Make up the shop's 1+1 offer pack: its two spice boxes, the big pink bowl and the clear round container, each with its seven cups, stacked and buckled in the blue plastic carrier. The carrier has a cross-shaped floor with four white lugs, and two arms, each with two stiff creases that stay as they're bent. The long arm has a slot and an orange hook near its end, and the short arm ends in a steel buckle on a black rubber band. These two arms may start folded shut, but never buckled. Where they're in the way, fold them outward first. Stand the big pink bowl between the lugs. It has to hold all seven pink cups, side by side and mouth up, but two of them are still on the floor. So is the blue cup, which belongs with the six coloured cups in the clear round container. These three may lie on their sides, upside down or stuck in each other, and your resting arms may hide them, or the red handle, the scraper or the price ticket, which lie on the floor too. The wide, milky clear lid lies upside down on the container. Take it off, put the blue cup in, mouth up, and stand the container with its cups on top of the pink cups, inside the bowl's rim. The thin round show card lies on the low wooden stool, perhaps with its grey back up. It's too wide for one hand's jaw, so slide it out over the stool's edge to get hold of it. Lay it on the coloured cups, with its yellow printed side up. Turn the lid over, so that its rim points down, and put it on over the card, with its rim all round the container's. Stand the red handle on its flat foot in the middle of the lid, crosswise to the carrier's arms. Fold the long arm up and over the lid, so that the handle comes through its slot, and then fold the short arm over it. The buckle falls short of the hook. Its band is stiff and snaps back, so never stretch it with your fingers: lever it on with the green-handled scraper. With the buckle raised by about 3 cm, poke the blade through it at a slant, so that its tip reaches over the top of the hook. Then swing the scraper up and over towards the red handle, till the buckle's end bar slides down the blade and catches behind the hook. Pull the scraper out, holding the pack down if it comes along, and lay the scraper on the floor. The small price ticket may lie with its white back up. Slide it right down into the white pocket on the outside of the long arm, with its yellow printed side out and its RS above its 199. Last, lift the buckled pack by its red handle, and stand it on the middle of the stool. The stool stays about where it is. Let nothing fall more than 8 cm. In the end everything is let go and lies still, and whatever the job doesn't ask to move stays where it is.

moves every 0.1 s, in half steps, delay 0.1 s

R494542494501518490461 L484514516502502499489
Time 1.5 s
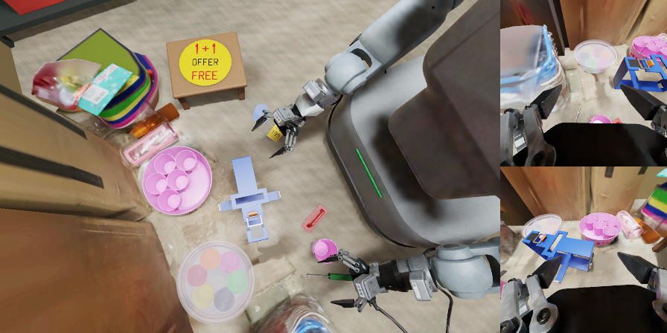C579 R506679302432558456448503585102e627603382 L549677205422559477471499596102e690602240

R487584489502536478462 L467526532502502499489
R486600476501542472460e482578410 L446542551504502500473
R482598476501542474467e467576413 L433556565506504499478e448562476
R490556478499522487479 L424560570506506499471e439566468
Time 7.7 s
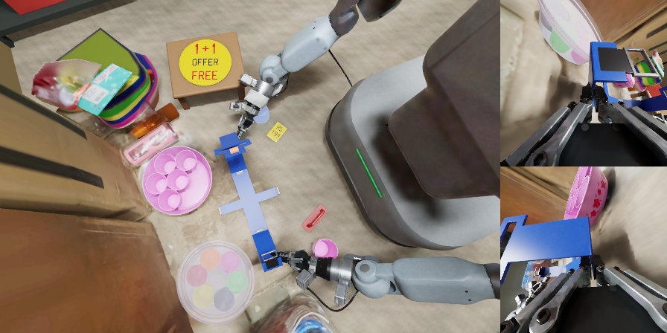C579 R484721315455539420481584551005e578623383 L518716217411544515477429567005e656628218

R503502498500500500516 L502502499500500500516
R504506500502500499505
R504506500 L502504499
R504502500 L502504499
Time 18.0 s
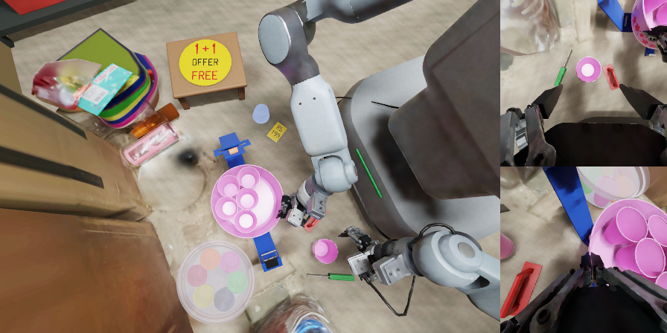C579 R522717248457583464413473541003e521616350 L571690222476597490461500592099e666603185

R507520505
R506520503e496500489
R506518503e496498489
R504516503
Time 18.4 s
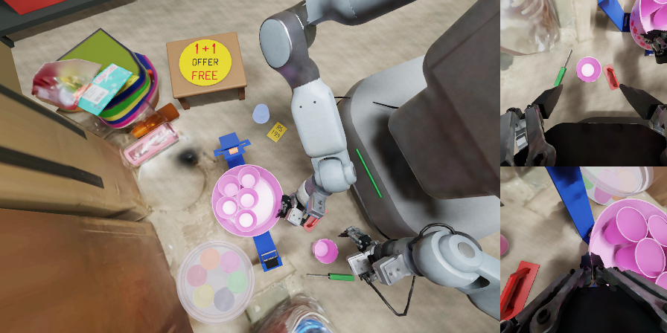C579 R523720248457583464413473542003e522617348 L571690222476597490461500592099e666603185

R504518503
R504512503502500499516
R506508503501500497516
R506506503501500497512
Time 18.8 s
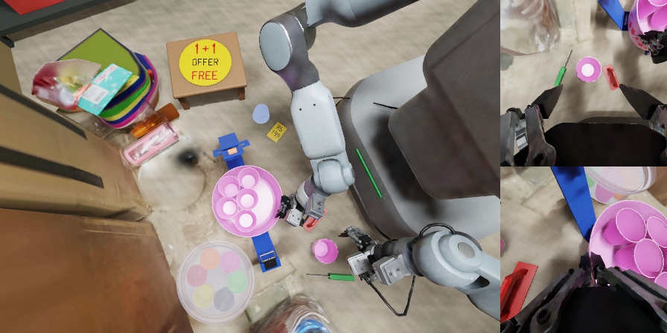C579 R522722248457583464413472541010e522617347 L571690222476597490461500592099e666603185

R506506506
R506506506
R506506506
R505504504
R503504505
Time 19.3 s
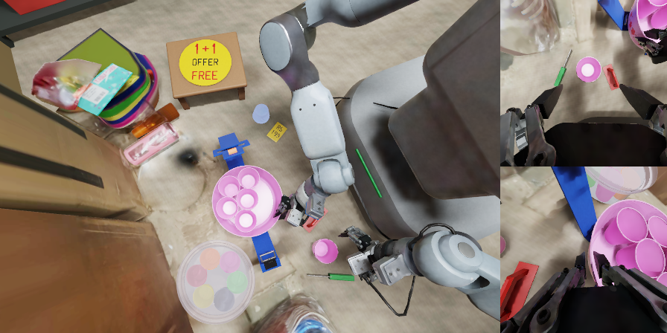C579 R523722248457583464413473541017e522617347 L571690222476597490461500592099e666603185

R502502503
hold
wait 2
R509484509 L490538494
R518468515 L481578490
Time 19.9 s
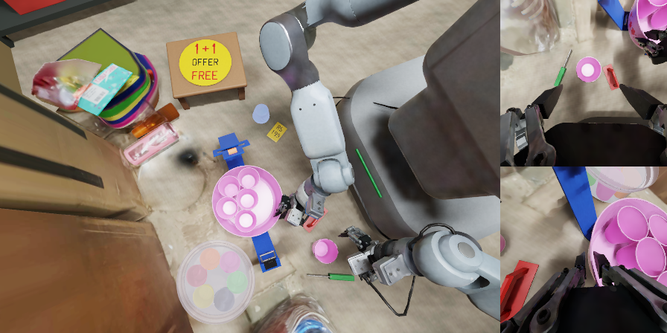C579 R523722249457583465413473541017e522617348 L571692222476597490461499592099e665604185

R524446530501498497500 L482598487
R524432544503498496500 L482598487e455528493
R500432573508494493517 L489558492e459512480
R484438594511492487517 L497520495
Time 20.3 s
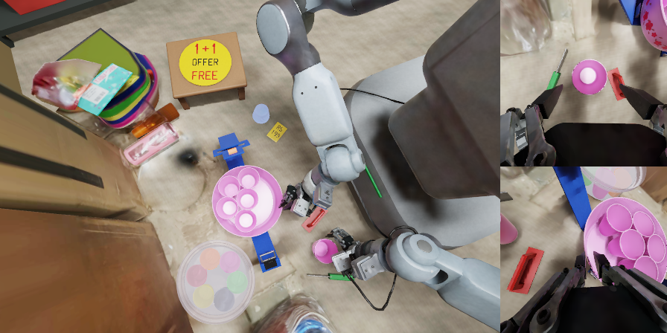C579 R527712258460585467412474539019e520611357 L567709220476597491460499592099e660608186

R467452613514492488524
R473464611511492487516
R475472619513492486522 Le482494480
R472472621514492488515e491392578 Le477492476
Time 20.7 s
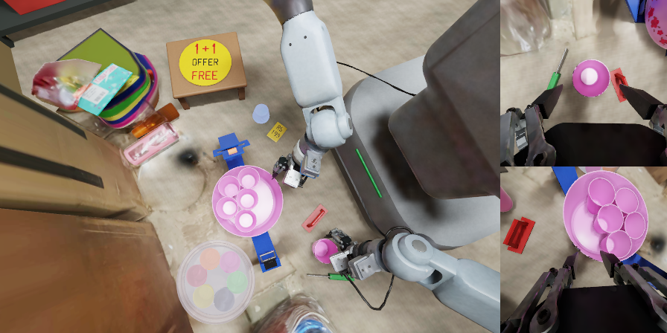C579 R523705282472592474407480531047e515594376 L567710220477597491460499592099e658608184

R471474620514492488520e499394572
R472476621515490489513
R469480625515492489517
R471486624514492488511
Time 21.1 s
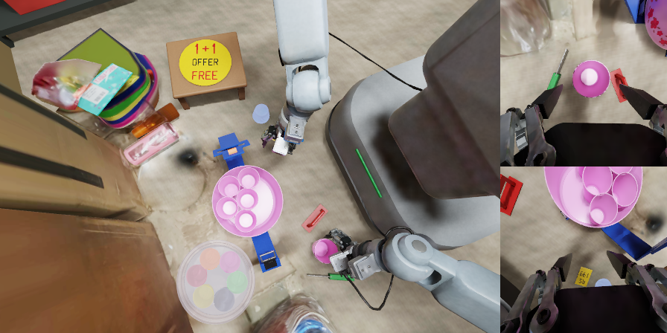C579 R519701308483597483404487523070e517574392 L566710220476597490461500592099e656607181

R469488625514492488516 Le482492480
R467490629516494488511 Le481492478
R466498627516494488512
R466506624515494489507
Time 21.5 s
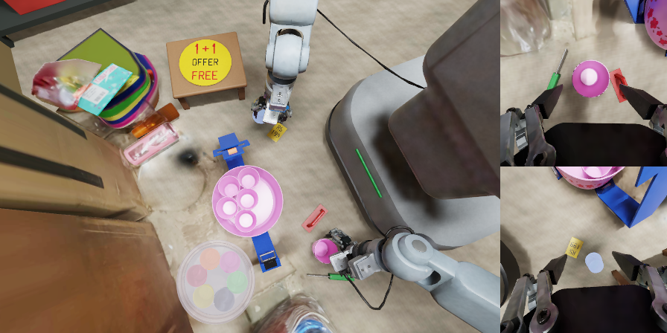C579 R515699334495600492401496515088e526560404 L566710220476597490461500592099e654607179

R474516597512496493500
R481522568509498495500
R490512531
R491504509 Le490496490
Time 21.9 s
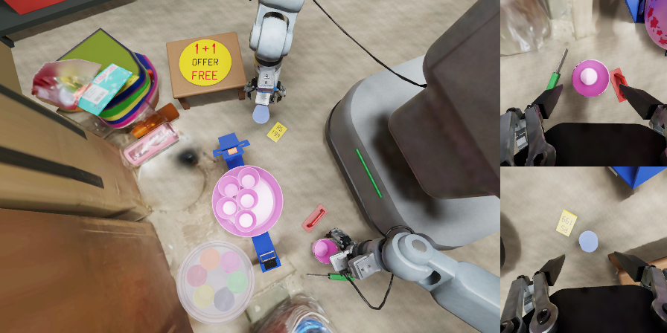C579 R512702352501600500401501512093e530557407 L566710220476597490461500592099e654606179

R495498496 Le491498491
R496498497
R496500497
R496500497
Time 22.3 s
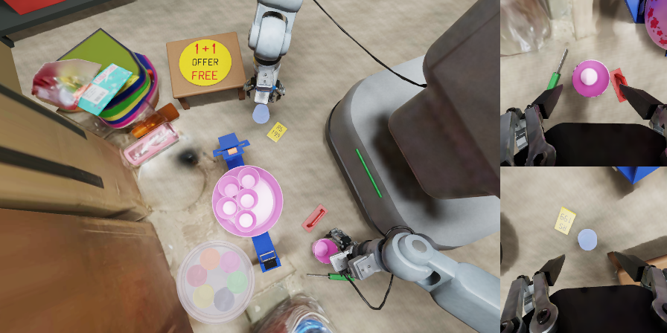C579 R511703352501600500401501512093e530557407 L566710220476597490461500592099e653606178

R496500497
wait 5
L496510497
L492518498
L488520500
L491514500
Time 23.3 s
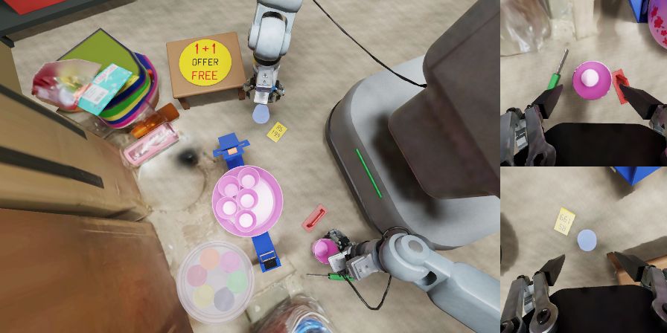C579 R511703352501600500401501512093e530557407 L566712219477597490460500592099e652607178

L494514501
L495514503
L495514503
L496514500
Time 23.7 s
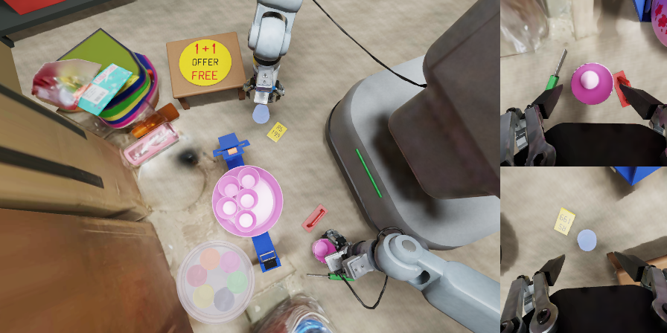C579 R511703352501600500401501512093e530557407 L565715219477597490460500592099e651608179

L497510502e486504496
L497504504500500500461e487500493
L498500501498500501461
L500500500500500500472
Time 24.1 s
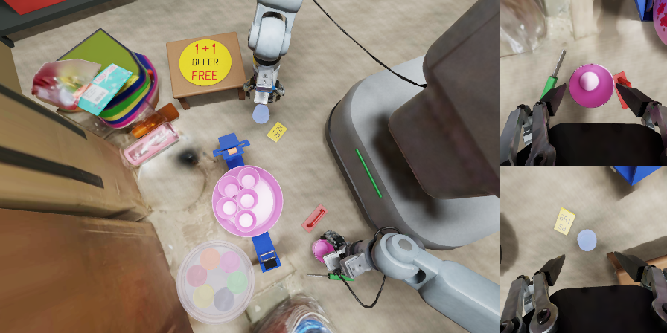C579 R511703352501600500401501512093e530557407 L564716219476597490460500592084e650609179

L501500502500500500484
L500500500499500498484
L500500500500500500484
hold
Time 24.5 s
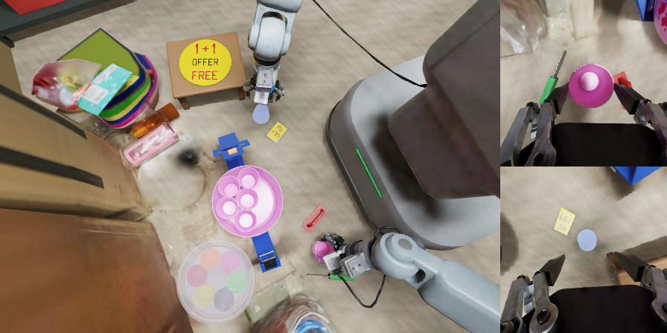C579 R511703352501600500401501512093e530557407 L564716219477597490460500592078e650609179

hold
L503482501
L503466501
L497454504
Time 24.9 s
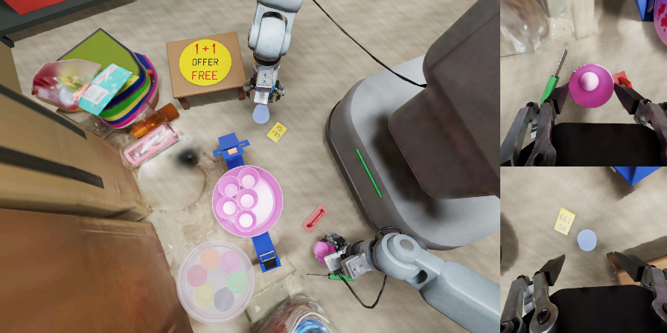C579 R511703352501600500401501512093e530557407 L564715219477597489460501592078e650608178

L495452503
L495470503
L496488505
hold
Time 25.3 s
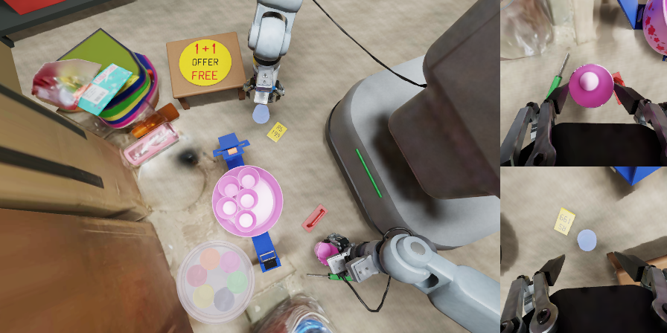C579 R511703352501600500401501512093e530557407 L564708219476597490460500592078e651606176

hold
hold
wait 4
R510502474493498499500 L501500502511500503490
R521504447487494498500 L499500503521500509490
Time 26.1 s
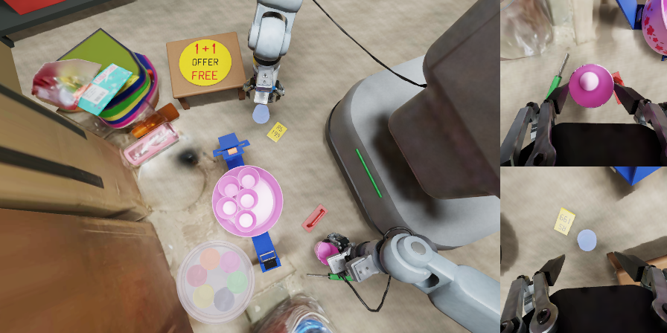C579 R511703351500600499401500512093e529557406 L564708220476597492460498592078e651604176

R542508415478490494500 L499500489522500511490
R550510392471488493500 L502502492524500510490
R554510387471488493500 L502502487512498505490
R555510389471488493500 L504504486
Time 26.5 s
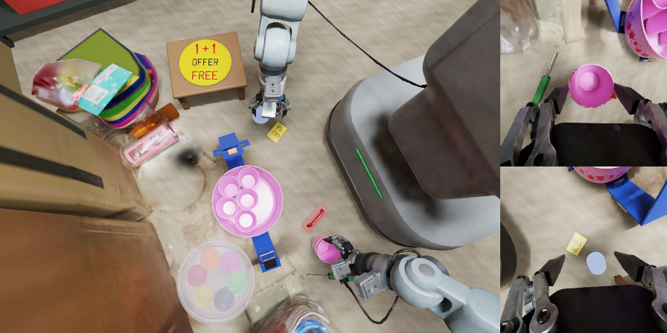C579 R517704333503598482400504504093e525560403 L564707221469595508462480590078e654596170

R555512389470488492500 L500502496
R551512391470490492500 L498500497
R548514393471490493500e482552471 L498500497
R551514394472488495500e487560468 L498500497
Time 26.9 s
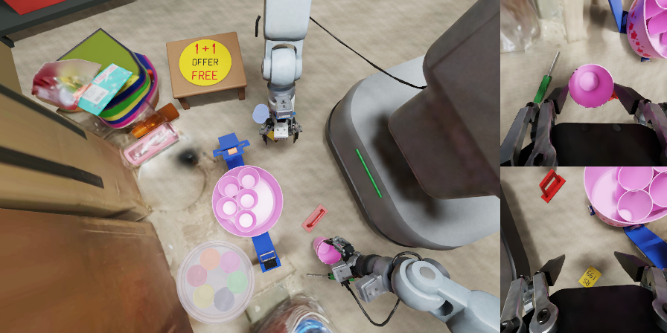C579 R527706308510591461401509494093e519567396 L564708220469595508461480590078e654595170

R552514393471488493500 L498502497
R551512391471488493500
R548514393472488495500
R548514393471490493500
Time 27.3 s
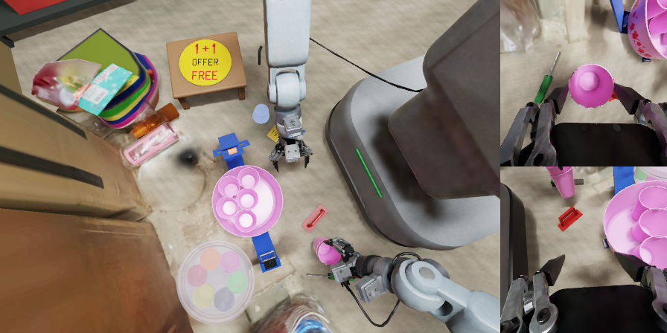C579 R538707284518580443402510483093e515580388 L564708220469595508461480590078e654595170

R548516393471490493500e504578450
R546518394472488495500e512580448
R548516393471490493500
R545516392471490493500
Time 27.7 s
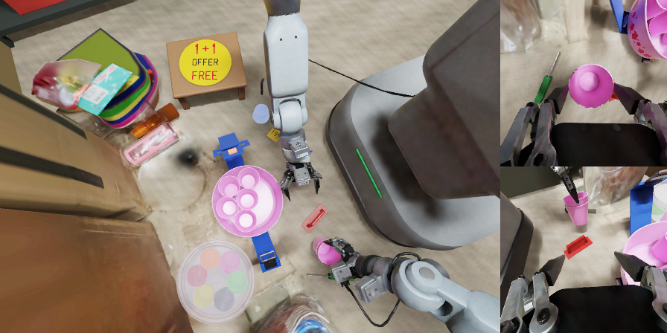C579 R547709260527564428404509473093e515595375 L564708220469595508461480590078e654595170

R547518396472488495500
R546518394472488495500
R534518421479492496500e534564442
R521518447487494498500e531548462
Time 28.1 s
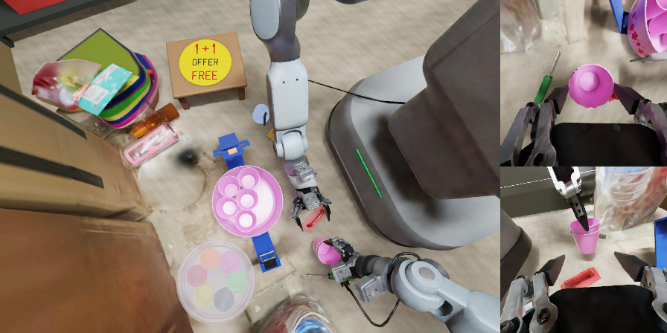C579 R557710237536546418407506463093e517609360 L564708220469595508461480590078e654595170

R506514478
R502504492
R500504504
R502502503
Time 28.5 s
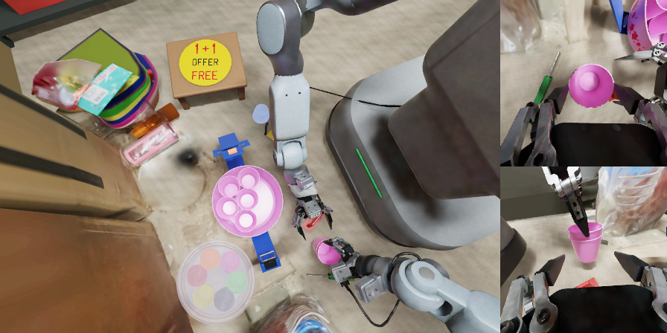C579 R559712232537542417408505461093e521614355 L564708220469595508461480590078e654595170

R502502503
R504502503
R502502503
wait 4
R511514482499500503500
R518524467497500506500
R520520466497500506500
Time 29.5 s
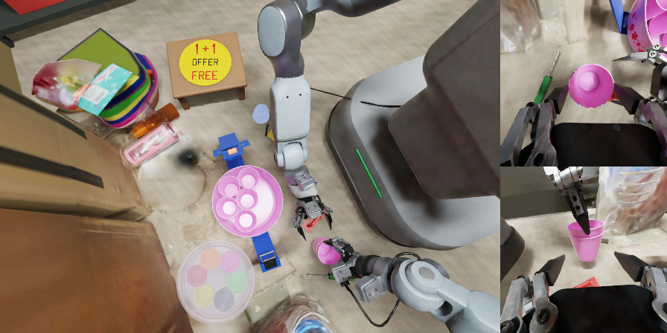C579 R560714231537543417408503461093e521615354 L564708220469595508461480590078e654595170

R514518472
R510518476
R511512475
R505508484
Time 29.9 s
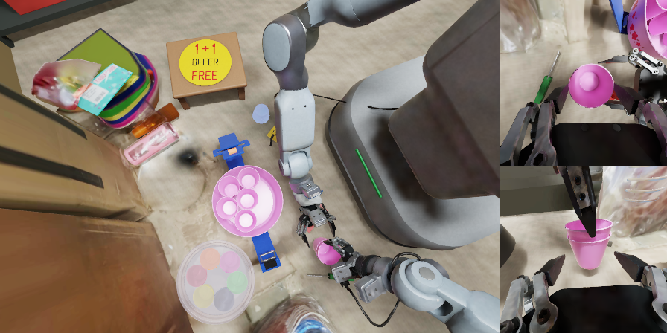C579 R563717225536543417408501461093e524619348 L564708220469595508461480590078e654595170

R504506486
R504506486
R506504483
R505504484
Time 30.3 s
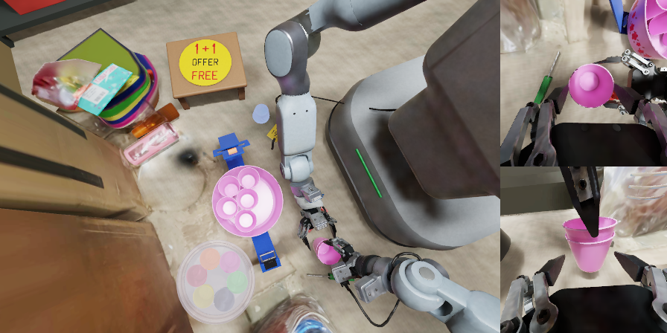C579 R564719223536543417408501461093e525620346 L564708220469595508461480590078e654595170

R505504484
R504502486
R501500490500502500460
R500500496500502500460e509506504
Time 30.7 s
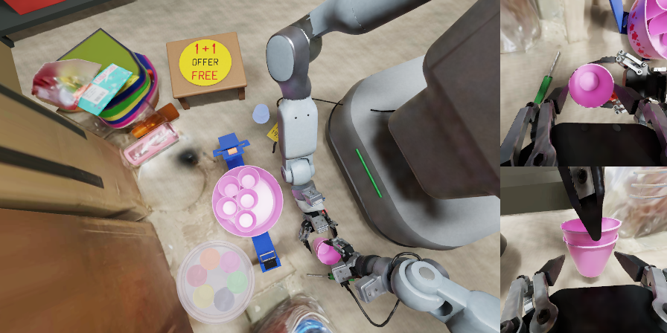C579 R565720221536543417408501461088e526621344 L564708220469595508461480590078e654595170

R501498497498500501465
R501498497499500498483
R501498497499500498483
R501498497500500500483
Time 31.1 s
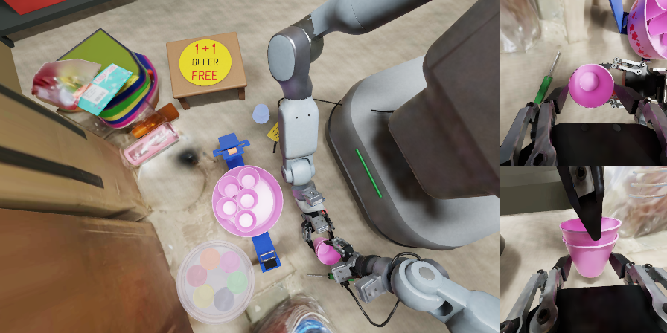C579 R565720221535543417408501461065e527622344 L564708220469595508461480590078e654595170

hold
hold
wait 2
L502492499
L503484496
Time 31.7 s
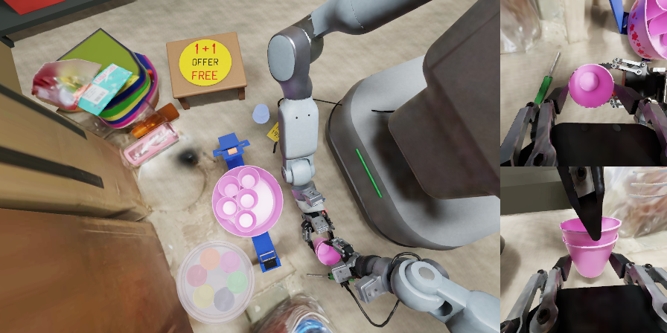C579 R565720220535543417408501461065e527622344 L564708220469595508461480590078e654594170

L503474496
R497506504 L501470497
R493512508 L499452498
R490520515 L498434497
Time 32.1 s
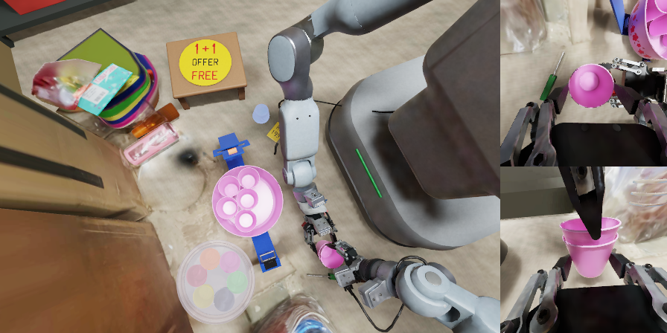C579 R567716218537539416408501461065e527622344 L566704217471595507460481590078e655590168

R484532520507502505490 L493422499503502505490
R479540528510502506490 L488418502503502505490
R498506505 L503460496
L499486498
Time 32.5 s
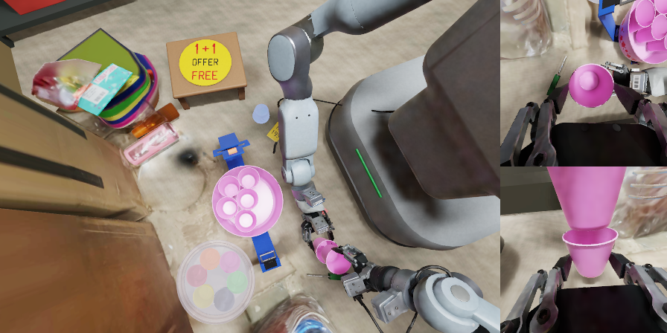C579 R565720220535543417408501461065e527622344 L565691216469595508461480590078e655582163

hold
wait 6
L475498512498508501490
L447496525496514500490
L407492538492520502490
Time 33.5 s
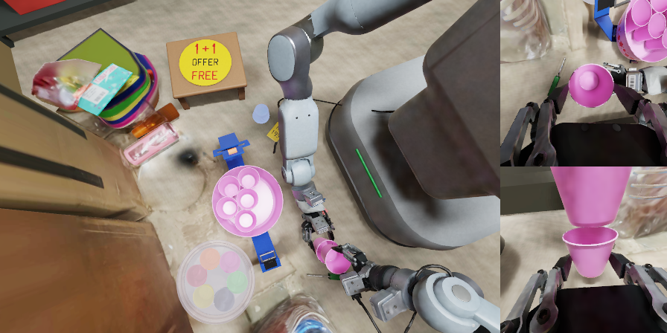C579 R565720220535543417408501461065e527622344 L563690218470595508465481592078e653585164

L384490547489524501490
L372490553490526503490
L373492552490528503490e366578527
R489482518500502500490 L386506559489528501490e347542510
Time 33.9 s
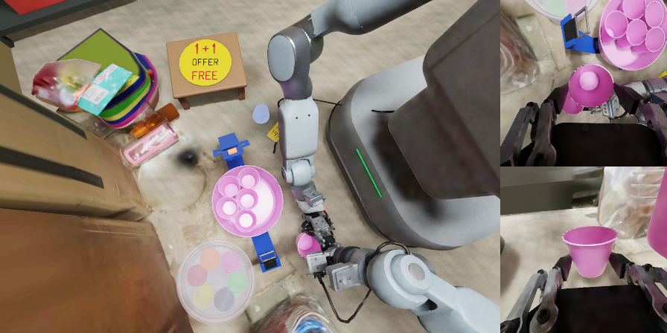C579 R565720220535543417408501461065e527621345 L541688228472596507482488598078e637607173

R478464535497506499490 L393516562487528501490
R458454565498510501490 L408532577487528501490
R453448579498510501490 L412542581487528501490e342500529
R447448589497510499490 L438540565490522499490e375492526
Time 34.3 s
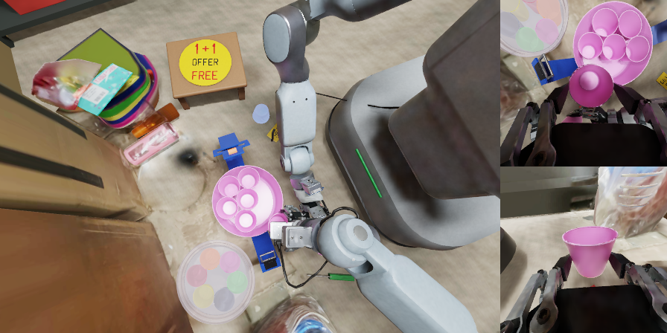C579 R560713230532542415406500465065e524616356 L521692244472596505502495600078e608613177

R448450591497510499490e504452601 L452528536490516499490
R445458595498510501490e514452600 L477518513493508499490
R446458596496512500490 L490506503e466476492
R447462598497512499490 L496502497e466466480
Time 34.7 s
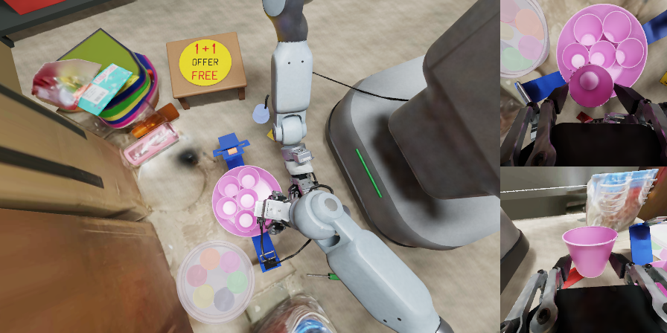C579 R548703249526540412404499471065e524606375 L514697252473596504511499599078e592613181

R446468601498510501490 L494498494
R445468599498510501490 L497502495
R442472601498512501490e532450569 Le473470485
R443476603498512501490e538454564 Le464458481
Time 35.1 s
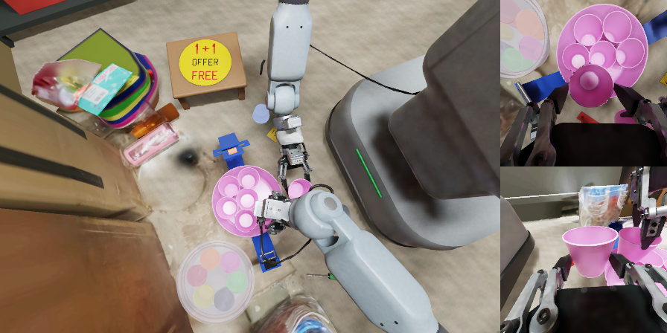C579 R538696269519538410402498478065e526594389 L513697252473596503512500599078e588609179

R444482605499512498490 L496498493
R449492593500510500490
R455502580501508502490 Le467462486
R470510560500506500490e524494519 Le459452484
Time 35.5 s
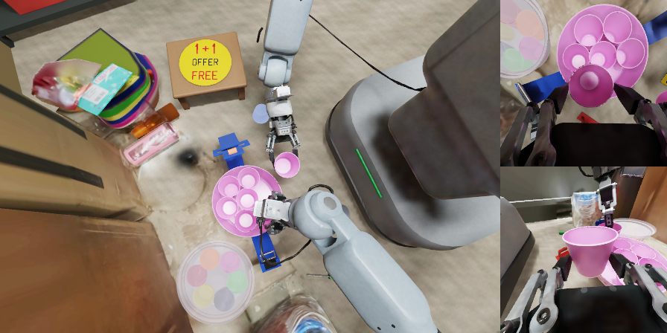C579 R527692288513536408401498485065e531586399 L513697251473596503512500599078e584605177

R476516548501506502490e526504513 L495498496
R485512527
R493506513 Le484480495
R496502505 Le484480493
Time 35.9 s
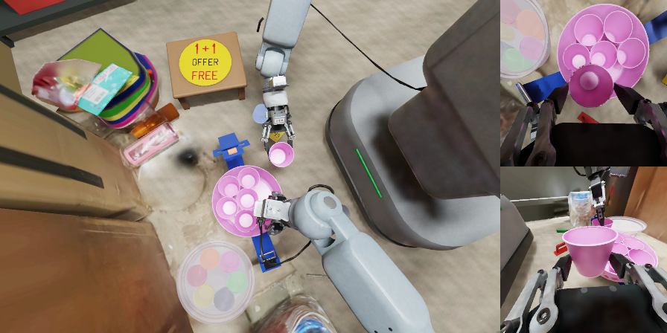C579 R524694295511536407401498488065e534586401 L513697251473596503512500599078e581601176

R497502504
R497502504
R497502504
R497500504
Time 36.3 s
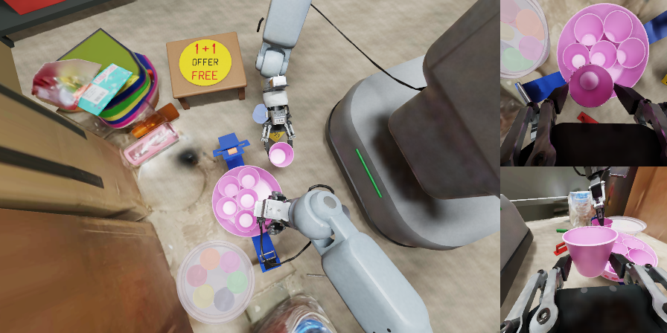C579 R524694295511536407401498488065e534586401 L513697251473596503512500599078e579599175

R497500504
hold
hold
hold
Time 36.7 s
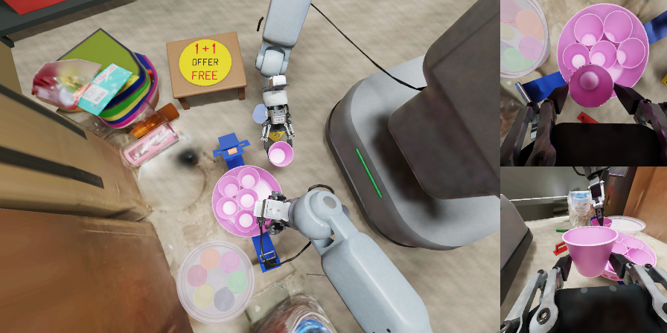C579 R524694295510536407401497488065e534586401 L513697251473596503512500599078e579599175

L496522497503500501490
L493546495
L501562490
L504556495e488504511
L505540497e483494507
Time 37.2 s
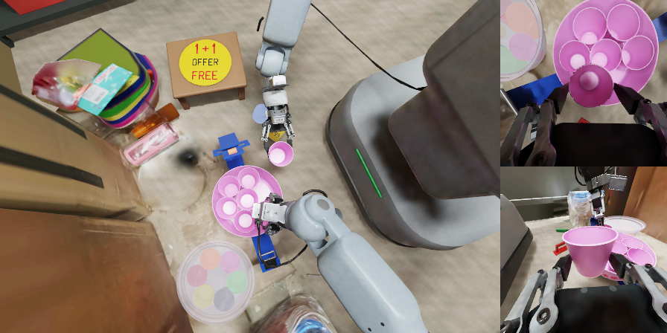C579 R524694295510536407401497488065e534586401 L512705251472596505512499599078e579600177

L501530493
L500526496
L501526497
L503522501
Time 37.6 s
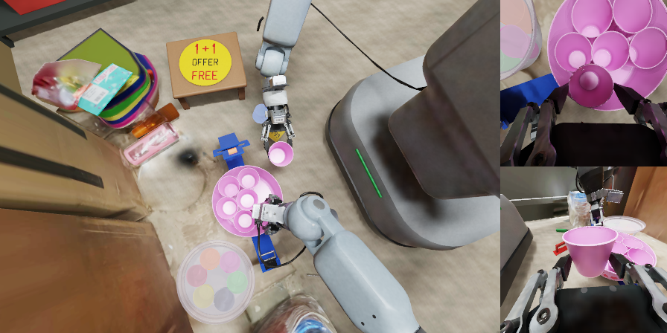C579 R524694295510536407401497488065e534586401 L512711250473596504512499599078e577600178

L503516498e489494504
L502514499e488492502
L501514497
L501516497
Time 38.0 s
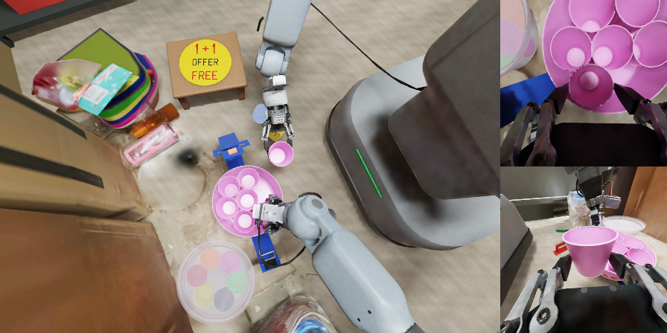C579 R524694295510536407401497488065e534586401 L512715251473596504512499599078e575600179

L502516499
L502510499500500500514
L503504501500500500510
L503502501500500500507e493492499
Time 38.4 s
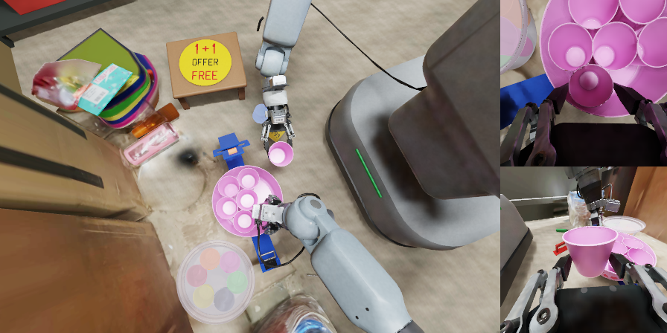C579 R524694295510536407401497488065e534586401 L512717250473596504512499599083e575601180

Le493492499
hold
hold
hold
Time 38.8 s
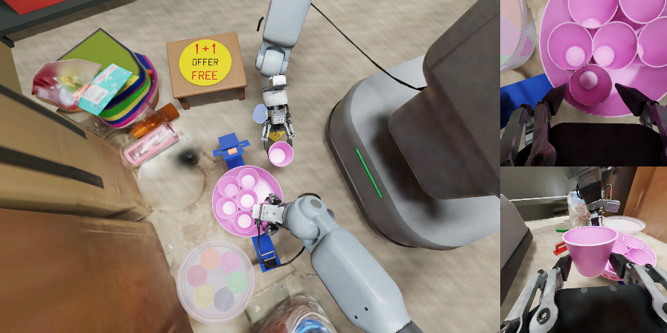C579 R524694295510536407401497488065e534586401 L512717251472596504512499599087e574600180

hold
L502484499
L502468499
L504438507504494500500
L511420515508488498500
L517406530513482495506
